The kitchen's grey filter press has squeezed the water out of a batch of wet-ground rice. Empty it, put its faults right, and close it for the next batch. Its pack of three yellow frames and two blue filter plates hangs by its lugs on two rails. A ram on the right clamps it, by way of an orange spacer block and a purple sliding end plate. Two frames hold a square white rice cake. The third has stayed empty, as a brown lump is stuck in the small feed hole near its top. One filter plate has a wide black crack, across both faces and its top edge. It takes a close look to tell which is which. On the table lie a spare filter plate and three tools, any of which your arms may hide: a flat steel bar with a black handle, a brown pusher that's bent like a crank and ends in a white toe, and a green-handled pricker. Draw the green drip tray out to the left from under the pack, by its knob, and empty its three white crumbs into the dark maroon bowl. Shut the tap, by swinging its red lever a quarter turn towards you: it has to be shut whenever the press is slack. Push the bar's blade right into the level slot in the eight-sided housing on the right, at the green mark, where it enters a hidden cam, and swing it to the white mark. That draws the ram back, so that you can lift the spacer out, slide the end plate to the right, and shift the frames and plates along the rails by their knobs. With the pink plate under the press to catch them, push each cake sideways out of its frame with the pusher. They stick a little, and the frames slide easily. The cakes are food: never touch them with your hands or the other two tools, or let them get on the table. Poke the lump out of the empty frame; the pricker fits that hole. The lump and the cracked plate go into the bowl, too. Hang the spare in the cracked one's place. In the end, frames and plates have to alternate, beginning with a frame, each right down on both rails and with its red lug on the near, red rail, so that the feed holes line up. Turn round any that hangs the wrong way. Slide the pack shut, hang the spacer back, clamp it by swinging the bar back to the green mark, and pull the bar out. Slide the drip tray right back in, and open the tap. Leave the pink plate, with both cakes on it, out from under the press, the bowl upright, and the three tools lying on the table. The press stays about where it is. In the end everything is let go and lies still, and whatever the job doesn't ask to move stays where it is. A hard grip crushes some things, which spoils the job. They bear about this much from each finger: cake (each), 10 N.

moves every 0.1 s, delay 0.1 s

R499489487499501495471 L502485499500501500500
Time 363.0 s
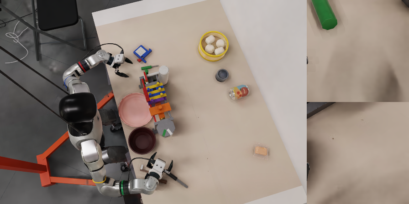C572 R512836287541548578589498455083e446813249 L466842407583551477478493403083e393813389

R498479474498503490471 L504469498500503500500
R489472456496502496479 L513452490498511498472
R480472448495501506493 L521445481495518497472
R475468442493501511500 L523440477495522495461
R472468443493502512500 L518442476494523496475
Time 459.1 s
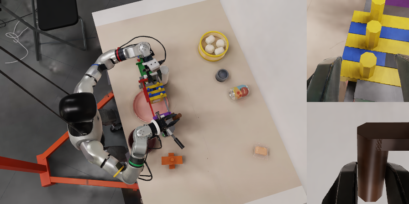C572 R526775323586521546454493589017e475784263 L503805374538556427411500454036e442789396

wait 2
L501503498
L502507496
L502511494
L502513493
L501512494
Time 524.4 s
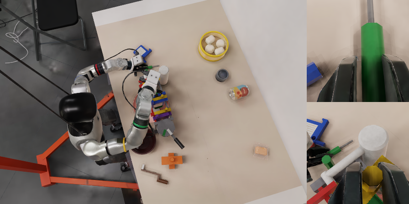C572 R504788372530561573591506458012e479772300 L491848414584552515518498402015e410819390

R515516497494507496490 L498500503503500501518
R506505500497503497490 L498499503503500501518
R501498501 L498499503503500501514
R500497502 L498499503
R499497502 L498500502
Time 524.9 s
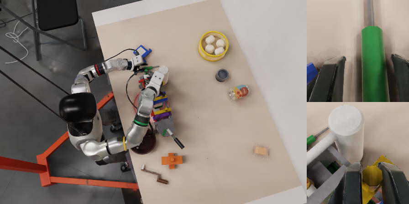C572 R508793371536565567588501452012e479774302 L491848414584552515518499402031e410819390

R499497502 L498500502
R499496502
R499496502
R500498501
L498493500
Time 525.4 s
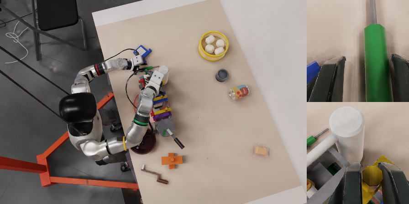C572 R507792371537564567588500452012e478774302 L490848415584553515518500402031e409818390

L496487499
L494480499
L493476497
L495478498
L496484497
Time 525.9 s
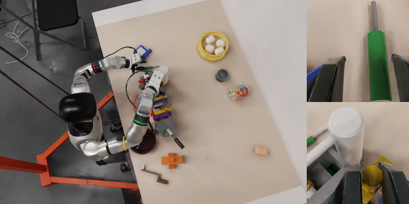C572 R507792371537564567588500452012e478774302 L487841415583553516518502402031e407816391

L498491499
L499496499
L500498500
hold
hold
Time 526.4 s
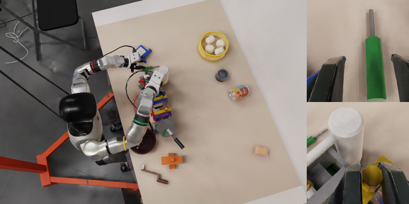C572 R507792371537564567588500452012e478774302 L487839414583553516518502402031e406815392

hold
hold
hold
hold
hold
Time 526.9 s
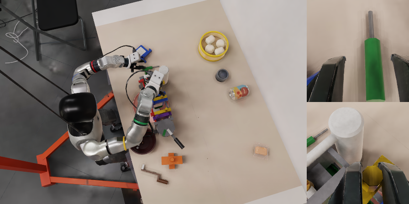C572 R507792371537564567588500452012e478774302 L487838414584553516518501402031e406815392

R500503500
R499505500
R499506500
R499507500
R499508500
R499507500501500500490
R499506500
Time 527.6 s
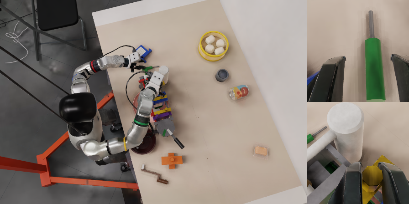C572 R507796371537564567588499452012e479776302 L487838414583553516518501402031e406815392

R499507500
R500505500
R500506500
R501507500
R500507500
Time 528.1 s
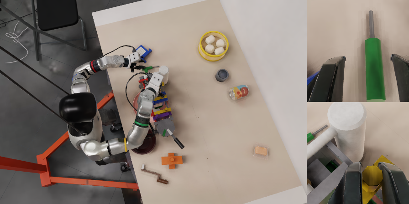C572 R507798371537564568588500452012e480779301 L487838414583553516518501402031e406815392

R500504500
hold
hold
hold
R500508500
R500515500
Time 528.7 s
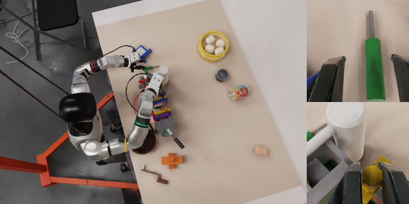C572 R507800371537564568588500452012e480781300 L487838414583553516518501402031e406815392

R499521500
R499523500
R499518501
R499514502
R499510502
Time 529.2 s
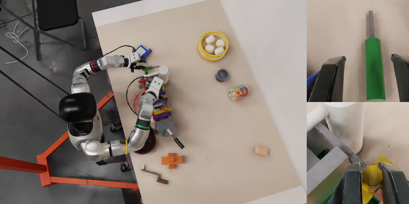C572 R508809371537564567587500451012e480787299 L487838414583553516518501402031e406815392

R498510502
R499506502
R499503502
hold
hold
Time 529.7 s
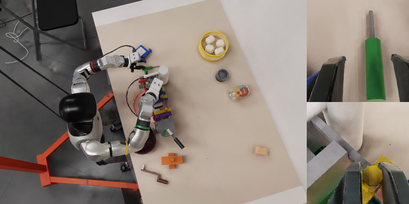C572 R507812371537564567588500452012e480789299 L487838414583553516518501402031e406815392

hold
hold
hold
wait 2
R499500500500499500514
R500500499500500500512
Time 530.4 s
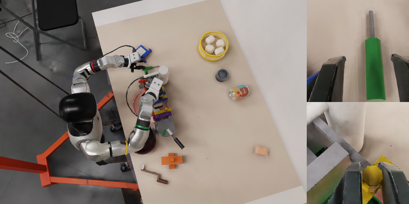C572 R507812371537563568588500452014e480788299 L487838414583553516518501402031e406815392

R500493499500500500509
R500485498
R499476497
R499472496500498501500
R495473487500486500507
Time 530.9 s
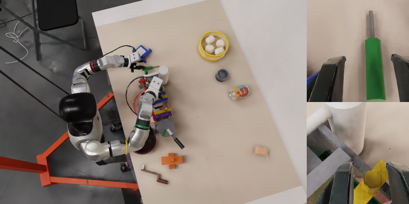C572 R507806371537563568588499453022e480785297 L487838414583553516518501402031e406815392

R491475478500474499507
R484484471499466498511
R477492471499462499508
R478506467499461500500
R481515463498461501500
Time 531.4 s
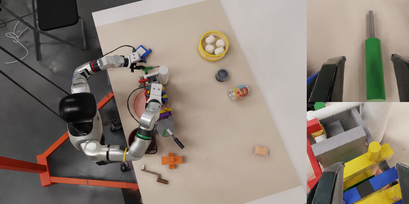C572 R501799359502562578600500497036e481778286 L487838414583553516518501402031e406815392

R487520470497468500500
R492518478497476500500
R499510488498488499500
R502503493499496499500
R502499497
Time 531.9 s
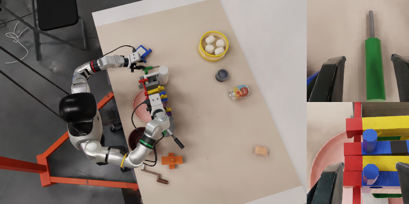C572 R497806350476565572595501530036e481780280 L487838414583553516518501402031e406815392

R502498498
R503498499
R503498499
R502498499
hold
hold
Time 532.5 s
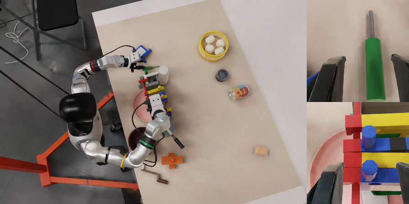C572 R498805350477565573596501529036e481781280 L487838414583553516518501402031e406815392

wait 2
R500504502
R500510504501499500500
R499515505
R498519507500498500500
R499517505
R498516505
R499511502
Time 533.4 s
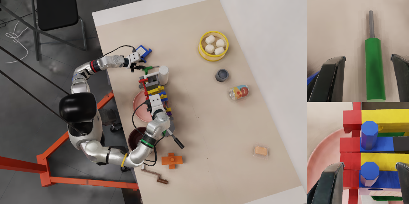C572 R497811352476564573595501531036e481783281 L487838414583553516518501402031e406815392

R498506502
R499503501500499501463
R499503501500500501463
R498503501500500501478
R499503501500500500489
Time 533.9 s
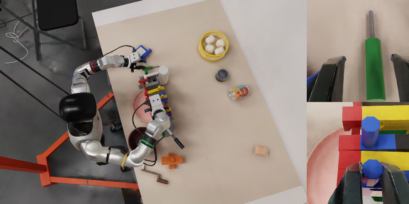C572 R497812352475564573595501532012e481784281 L487838414583553516518501402031e406815392

R501503501500501500489
R501503500500501500489
R500502501
R500502501
R500503500
R500503500
R500502500
R500502500
R500503500
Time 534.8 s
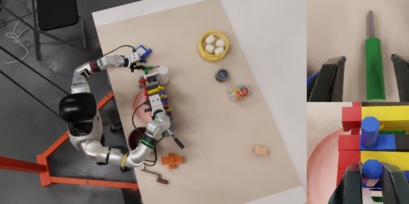C572 R497812352475564573595500532012e481784280 L487838414583553516518501402031e406815392

R501503500
R505500486
R509497471500500500490
R507498475
R504497488
R501498498
R500498499
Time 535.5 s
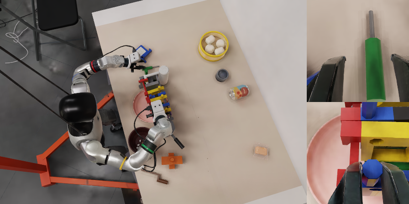C572 R499812345475564573595501531012e481784277 L487838414583553516518501402031e406815392

R500498499
R500498499
R500498499
hold
hold
hold
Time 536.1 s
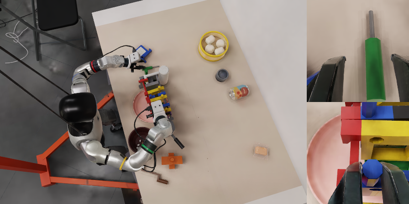C572 R499812345475564573595501531012e481784276 L487838414583553516518501402031e406815392

hold
R500500501501500500514
R500500501500500500512
R500493500500500500509
R500487499
R499479500
R499474500
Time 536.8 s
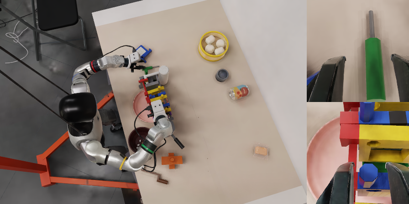C572 R500808345476564573595499531022e481783278 L487838414583553516518501402031e406815392

R493482519505500503514
R488491538509501505514
R487503540508501505508
R489509531505502504500
R495509515502502502500
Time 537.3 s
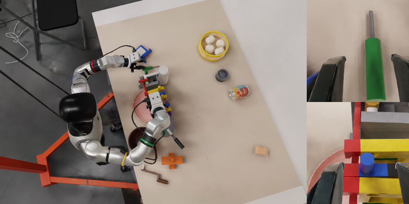C572 R496804357475557578595500530036e482782282 L487838414583553516518501402031e406815392

R496504506
R497501502
R496501501
R497501501
R497501501
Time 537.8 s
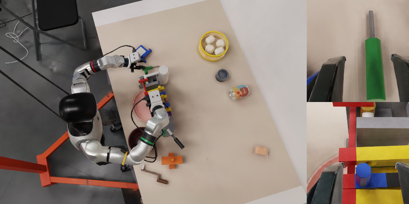C572 R496805358476556579596500529036e482784284 L487838414583553516518501402031e406815392

R498501501
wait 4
R499505501
R498510502
R497513504
R497514505
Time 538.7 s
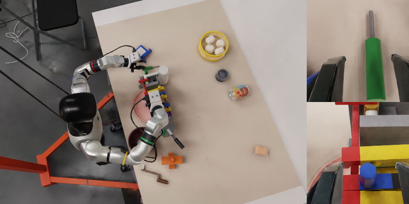C572 R495808359474555579596502529036e482786284 L487838414583553516518501402031e406815392

R498514504
R499513503
R500508502
R501503501
R501501500500500499463
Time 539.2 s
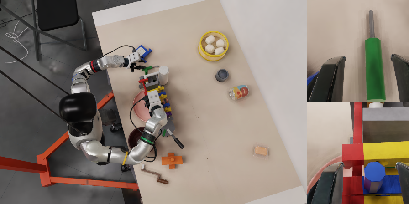C572 R494812360474555579596502530029e482788284 L487838414583553516518501402032e406815392

R501501500499500499463
R501501500499500499478
R500501499499500499489
R500501499499500499489
R500501500500500500489
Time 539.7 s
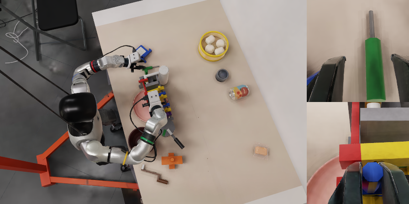C572 R494812360475556579596501529012e482788284 L487838414583553516518501402031e406815392

hold
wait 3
R502499492
R504498484
R503498486
R501498494
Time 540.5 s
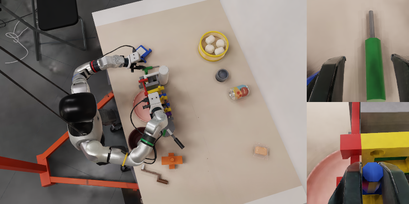C572 R495812357475556579596501529012e481788282 L487838414583553516518501402031e406815392

R500498499
hold
R500498499
hold
hold
hold
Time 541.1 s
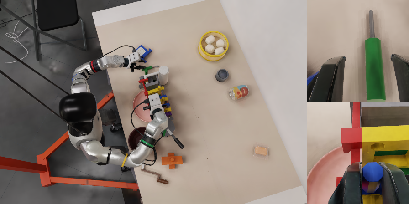C572 R495812356475556579596502529012e481788282 L487838414583553516518501402032e406815392

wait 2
R499494504
R497489507
R498480507
R498471505
R499467503
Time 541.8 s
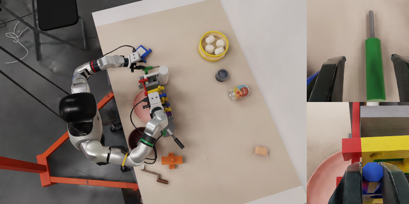C572 R495806358476556579596501529012e481784283 L487838414583553516518501402032e406815392

R499466501
R498464500
R497462500500499501490
R476467495495490499490
R455474490491483497490
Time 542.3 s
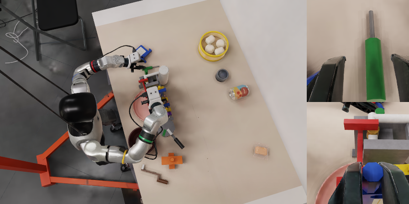C572 R493790358473557578595500532012e481775284 L487838414583553516518501402032e406815392

R440486478487479493490
R439496469485481491490
R449510457484486489490
R457519450484490487490
R473531444482493485490
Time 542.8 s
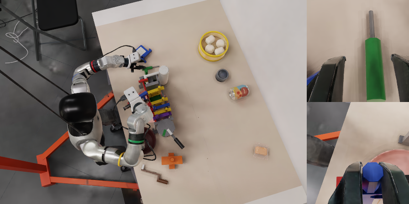C572 R470789342466576556583496556012e477767277 L487838414583553516518501402032e406815392

R481538444480491483490
R495546447479487483490
R505551449478483484490
R512554452479480485490
R514554453481478486490
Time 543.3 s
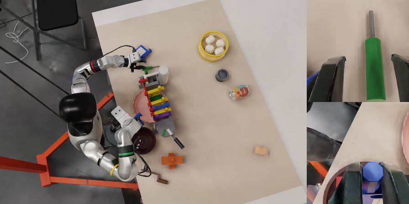C572 R467807319480595525569495572012e472767264 L487838414583553516518501402032e406815392

R513545463486481489490
R510534472490485492490e492503489
R506519486494491496490e495498495
R502511493497496500490
R500506498
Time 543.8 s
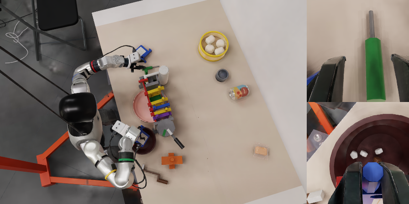C572 R470820308488599508552499585012e469770258 L487838414583553516518501402032e406815392

R501503499
R502503499
R502503499
R501502500
hold
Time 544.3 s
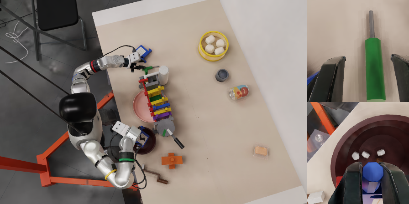C572 R471820307487599508553500585012e469770258 L487838414583553516518501402032e406815392

hold
hold
hold
R500508500
R500516500
R500522499499500499490
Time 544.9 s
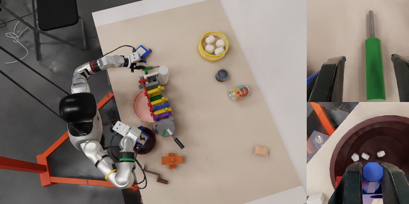C572 R471823308486599509553500585012e470771259 L487838414583553516518501402032e406815392

R500524500
R500523500
R500520500
R500516499
R500513499
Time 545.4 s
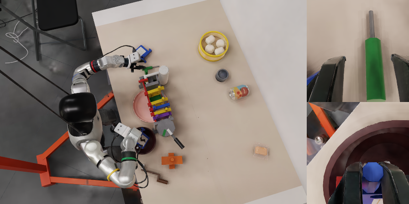C572 R471832307487599508554500584012e472775260 L487838414583553516518501402032e406815392

R499508500
R499503500
hold
hold
hold
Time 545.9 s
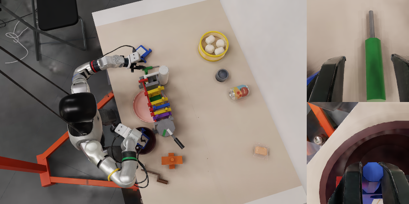C572 R471834307487599508554500584012e472776260 L487838414583553516518501402032e406815392

hold
hold
hold
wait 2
R500500500500501500519
R500500500500500500519
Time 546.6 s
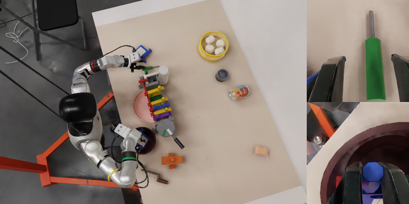C572 R471834307487599508553500585015e472776260 L487838414583553516518501402032e406815392

R500500500500500500514
hold
hold
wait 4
R501491500
R501482499
